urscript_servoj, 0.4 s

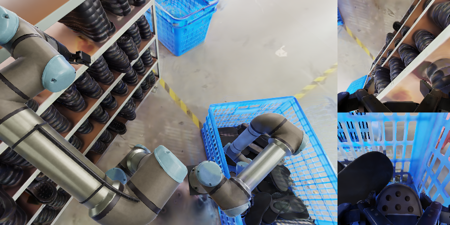R joints -144 -171 -116 156 -52 144, -184 -477 152, -80 6 -60, 7 100 0, 85. L joints -45 -63 -82 -104 70 42, 378 282 963, 48 0 -88, 0 100 0, 88. Camera -117 -40 1452, 47 -2 -88, -8 -100 -2
servoj([-2.5113, -2.9778, -2.0166, 2.7254, -0.9113, 2.5194]) # right
rq_move(7) # right
servoj([-0.7770, -1.1014, -1.4371, -1.8152, 1.2168, 0.7375]) # left
rq_move(0) # left

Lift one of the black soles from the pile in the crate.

servoj([-2.4532, -2.9980, -2.0156, 2.6522, -0.9142, 2.6186]) # right
rq_move(38) # right
